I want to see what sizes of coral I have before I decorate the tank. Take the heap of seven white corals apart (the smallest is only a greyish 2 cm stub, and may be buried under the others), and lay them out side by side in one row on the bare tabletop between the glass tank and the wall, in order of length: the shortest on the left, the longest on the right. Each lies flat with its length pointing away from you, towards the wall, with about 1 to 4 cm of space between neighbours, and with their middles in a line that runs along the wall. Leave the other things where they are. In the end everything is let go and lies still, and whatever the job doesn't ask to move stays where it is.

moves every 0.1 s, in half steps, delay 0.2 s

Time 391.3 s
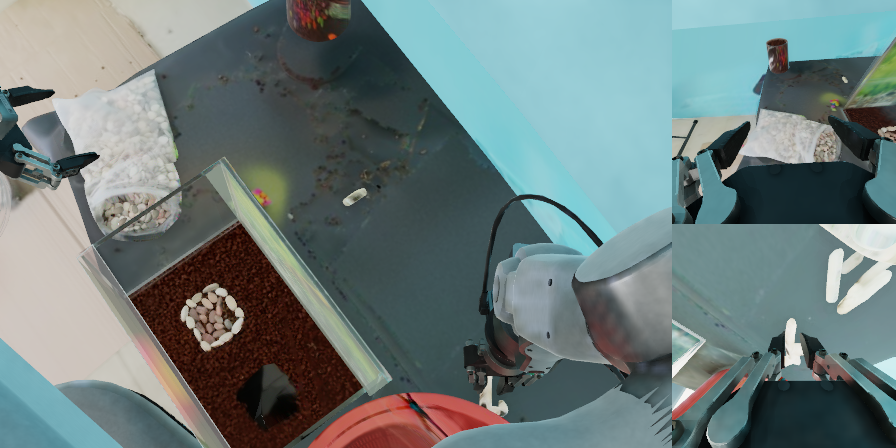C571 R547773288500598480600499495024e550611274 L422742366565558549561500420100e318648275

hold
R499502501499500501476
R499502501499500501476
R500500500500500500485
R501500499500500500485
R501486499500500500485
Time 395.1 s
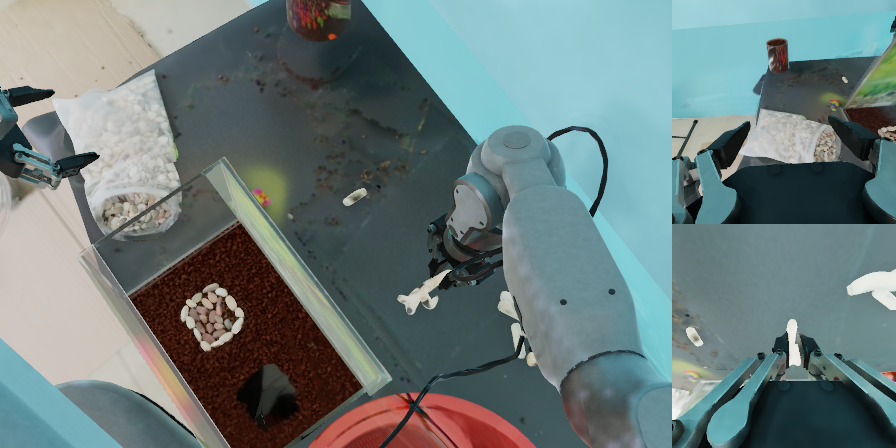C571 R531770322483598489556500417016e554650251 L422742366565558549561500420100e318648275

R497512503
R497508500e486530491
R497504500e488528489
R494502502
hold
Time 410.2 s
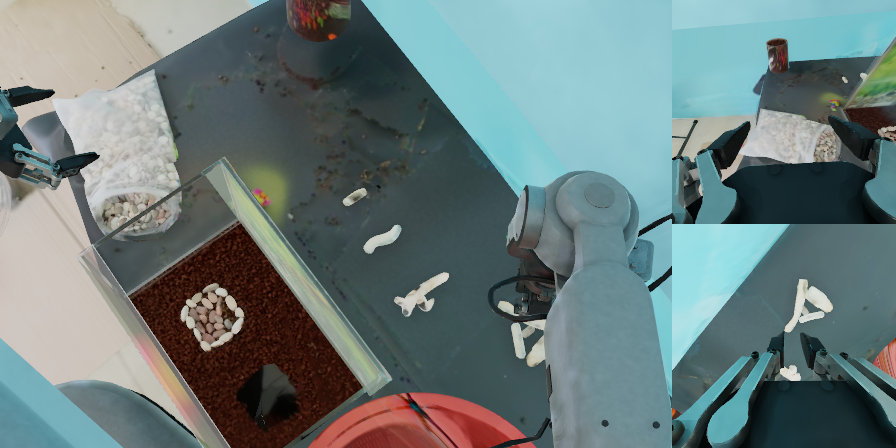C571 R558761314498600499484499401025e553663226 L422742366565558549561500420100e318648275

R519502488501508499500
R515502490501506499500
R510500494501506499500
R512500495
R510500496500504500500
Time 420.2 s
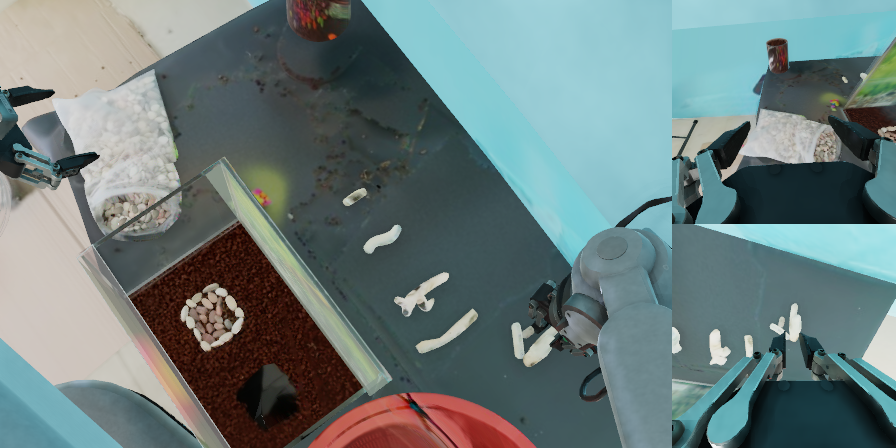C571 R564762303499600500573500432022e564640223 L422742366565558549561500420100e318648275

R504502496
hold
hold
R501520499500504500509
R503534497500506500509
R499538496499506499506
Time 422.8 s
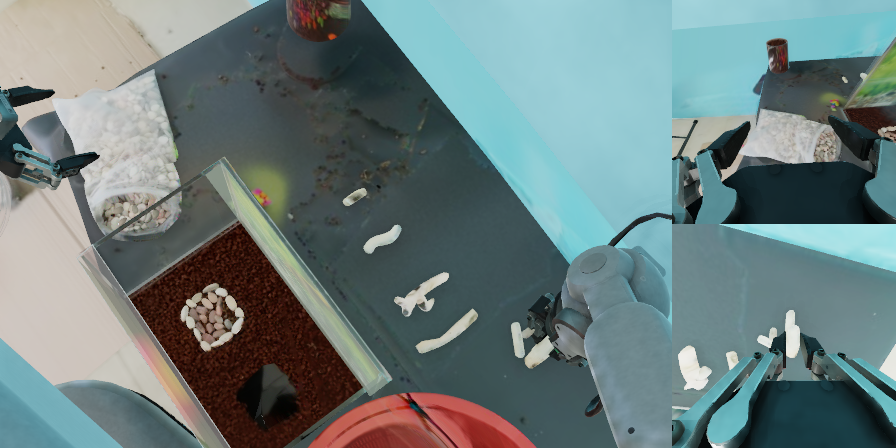C571 R566774303501600500571499430021e564637231 L422742366565558549561500420100e318648275

R501446501
R500430500
R499452501
R496482504
R494500500
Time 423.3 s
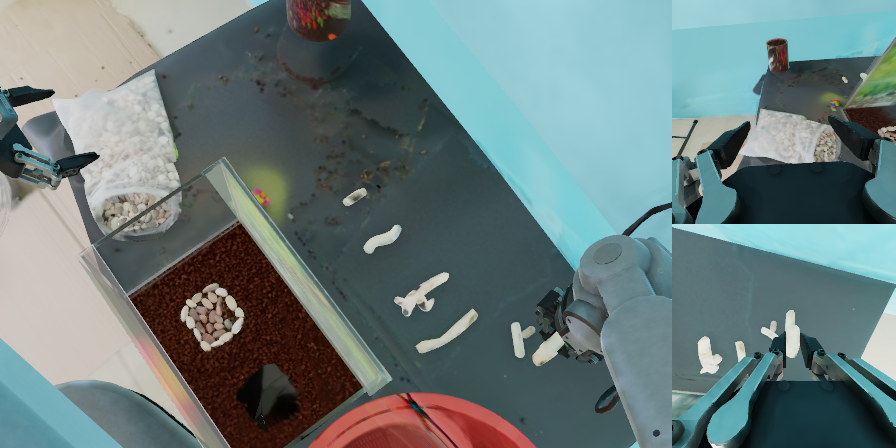C571 R567762303501600500571499429021e565630230 L422742366565558549561500420100e318648275

hold
hold
R475500511499504501490
R453500525499506501490
R435498539501506501490
R434498537501506501490
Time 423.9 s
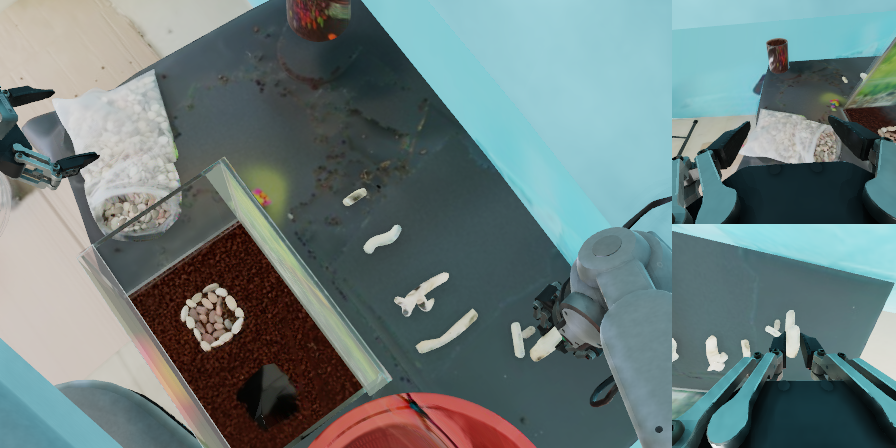C571 R562762305501600499569499427021e565630232 L422742366565558549561500420100e318648275

R441500530501506501490
R441500533500506500490
R437500534500506500490
R432498538501506501490e486542518
R436500533500508500490e484550512
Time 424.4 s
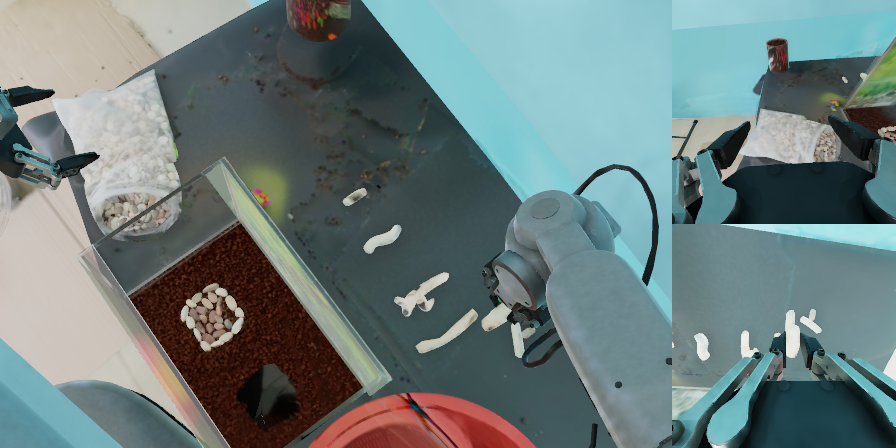C571 R548762314501600500564499423021e563634239 L422742366565558549561500420100e318648275

R431502537500508503490
R430500538501506504490
R440500537501508501490e479544521
R440502535500508500490e475554520
R433504536501508501490
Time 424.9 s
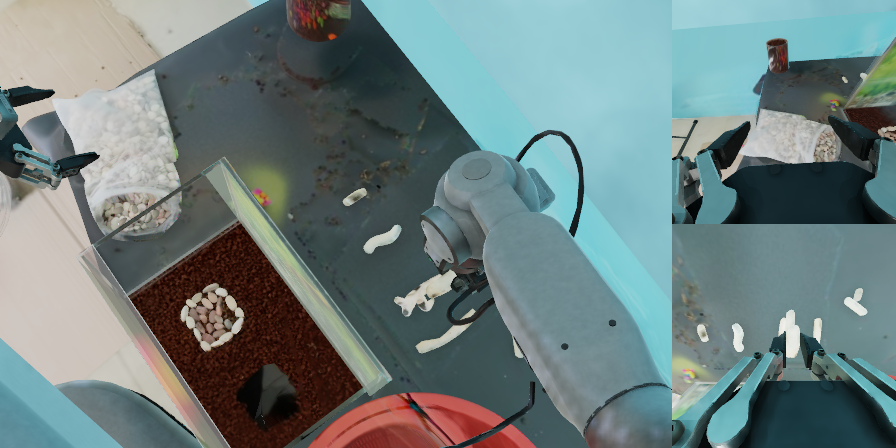C571 R534762322500600500559500419021e559642245 L422742366565558549561500420100e318648275

R452518527500506500490
R474530515500506500490e474546510
R485534508e477548499
R483530505
R488516505
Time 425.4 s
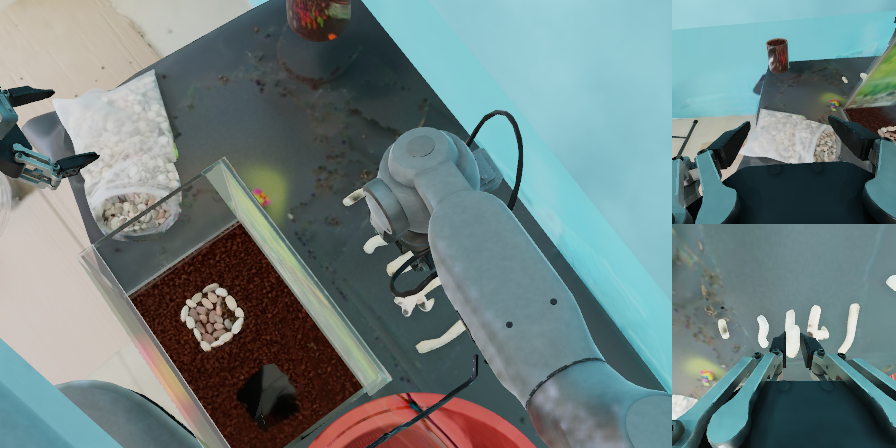C571 R522767329501600500554500416021e553652250 L422742366565558549561500420100e318648275

R497512503
R501514501e489522494
R500516500e488526492
R496516498
R499514499
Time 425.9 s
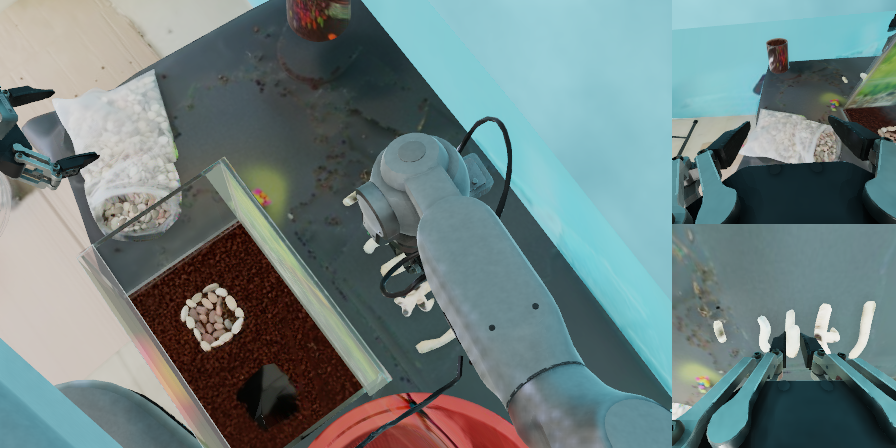C571 R521770330501600500554500416021e551657250 L422742366565558549561500420100e318648275

R499512501
R500514500
R499510499
R499506496
hold
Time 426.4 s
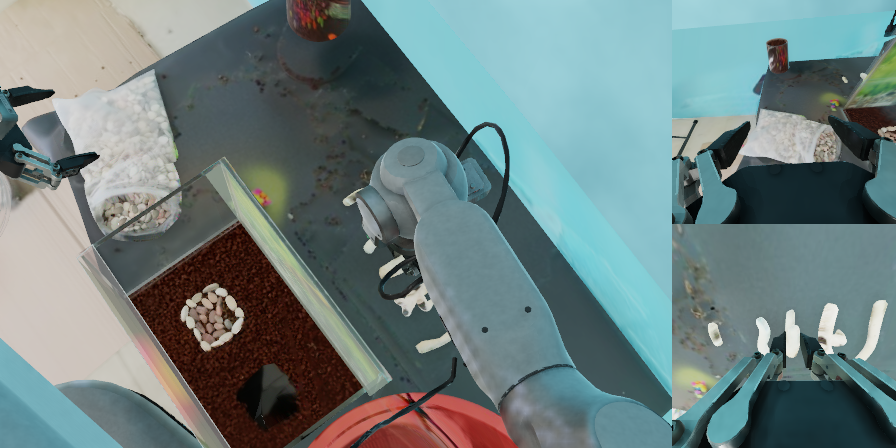C571 R521773330500600500553500415021e549659250 L422742366565558549561500420100e318648275

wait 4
R500500500500502500514
R500500500500502500509
R500500500500500500507
hold
hold
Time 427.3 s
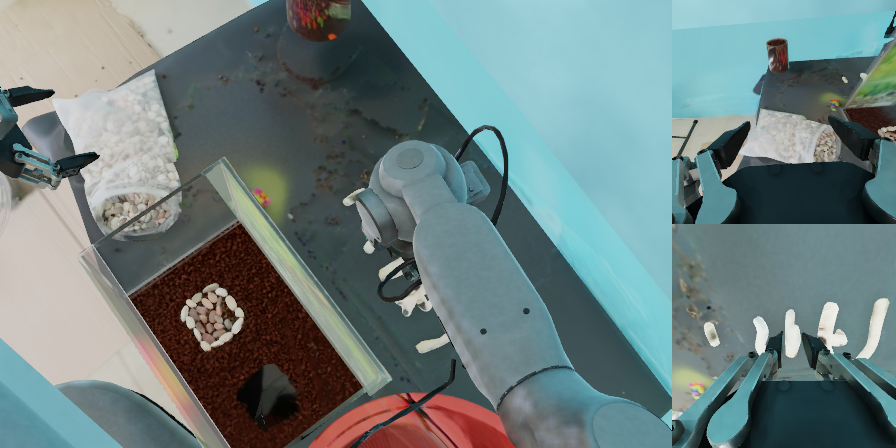C571 R521774329500600500553500415030e550659250 L422742366565558549561500420100e318648275

hold
R501476501
R501454501
R507440502500488500500
R511440498501476501500
R525456486500470500500e523476472
R537474475500466500500e523478466
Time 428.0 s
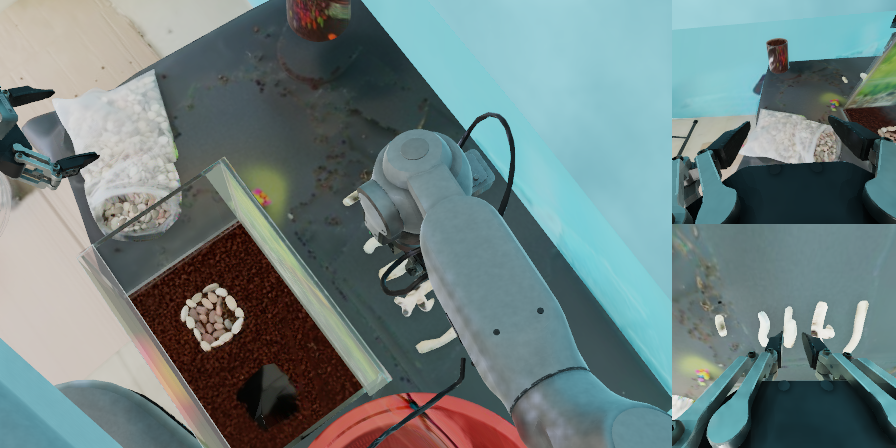C571 R521764329500600500561500420030e553655247 L422742366565558549561500420100e318648275

R541488471500466500500
R546494470501466499500
R544498469500466500500
R546500467500466500500
R547500469501466499500
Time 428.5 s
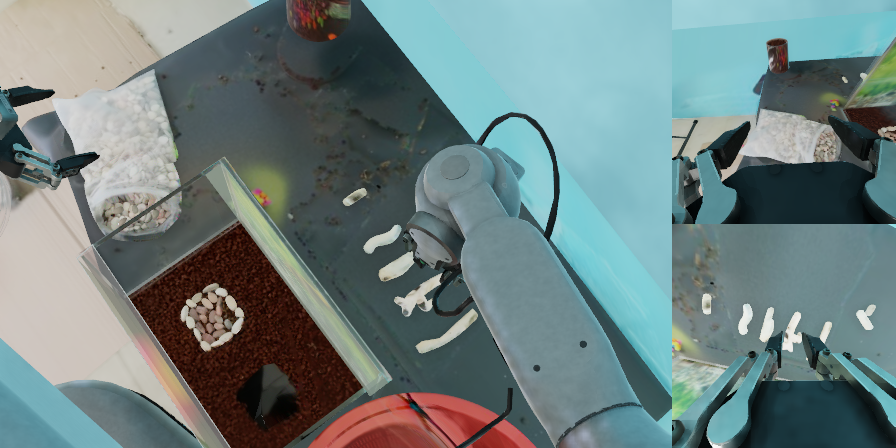C571 R530761322500600500581500442030e558649241 L422742366565558549561500420100e318648275

R546500467499466499500e528414510
R544500469499466499500e527380540
R563496468499464496500
R563498463499464496500
R558500462499464496500
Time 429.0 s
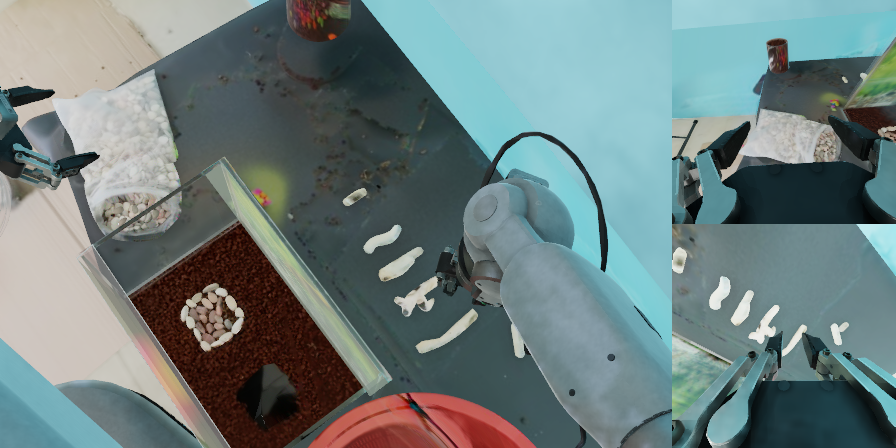C571 R541761314499600501597502474030e563632241 L422742366565558549561500420100e318648275

R549498468499468499500e502446514
R541498474499476499500e500456516
R538498483500480497500
R523500490500488497500
R517500493501492499500e493472522
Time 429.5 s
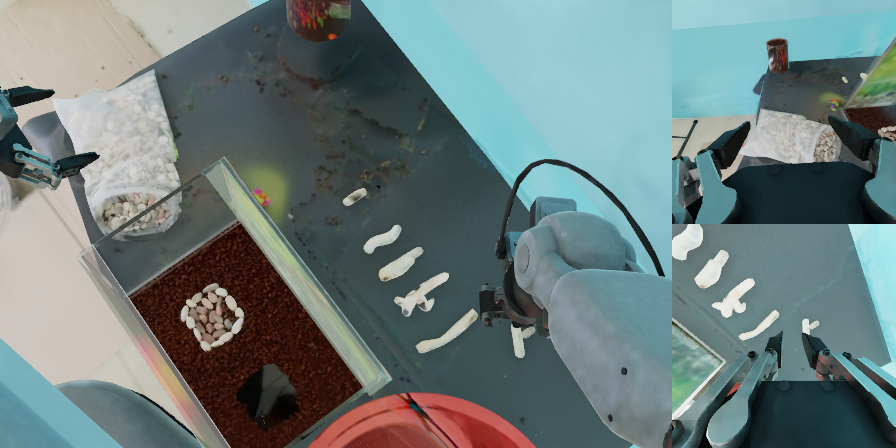C571 R552762306500600500600500502030e564618245 L422742366565558549561500420100e318648275

R516498494500490500500e491464529
R522496489499490499500
R519498494500492497500
R516500494501492499500e491474526
R513498497500492500500e486468536
